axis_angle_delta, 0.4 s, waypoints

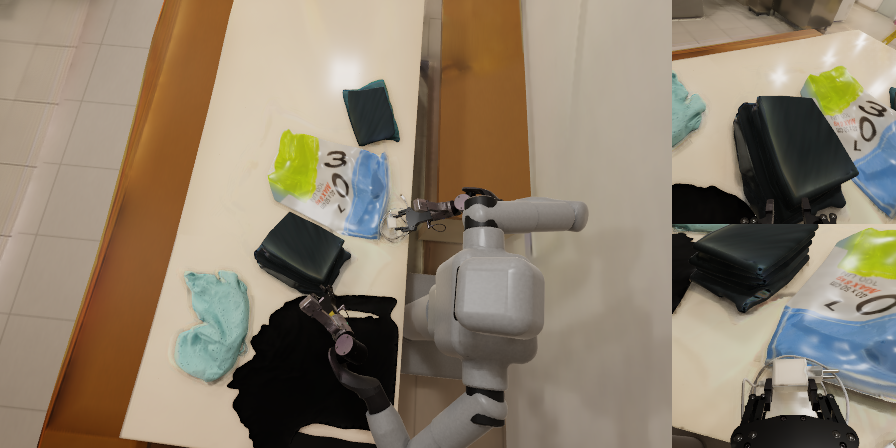R 154 -329 81, 83 16 -54, 19 -98 -1, 40. L 420 -26 201, 45 -64 -62, -65 -71 27, 32. Camera 356 110 1460, 2 -29 -96, -100 -9 0

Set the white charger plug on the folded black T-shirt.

right position: 1.9 -15.3 3.5; rotation: 0.00 0.00 -1.00 21.9; gripper: 0.0
left position: 0.0 0.0 0.0; gripper: 3.1
